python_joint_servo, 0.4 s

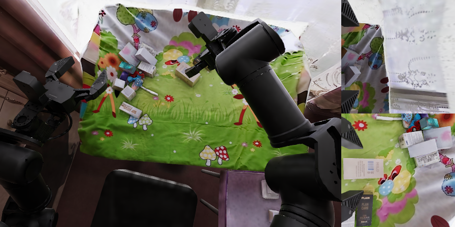R joints -81 -25 73 -68 -36 61 47, 630 -72 229, 19 38 -90, 89 -45 0, 77. L joints 6 9 13 -155 13 69 -9, 487 237 351, 96 -13 -26, -14 -99 -2, 108. Camera 243 -72 856, 27 6 -96, 25 -97 1
right.servo_j([-1.418, -0.430, 1.280, -1.188, -0.634, 1.069, 0.818])
right.gripper.move(0.077)
left.servo_j([0.099, 0.159, 0.229, -2.712, 0.224, 1.210, -0.155])
left.gripper.move(0.108)

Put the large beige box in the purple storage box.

right.servo_j([-1.338, -0.363, 1.294, -1.070, -0.605, 0.967, 0.784])
right.gripper.move(0.078)
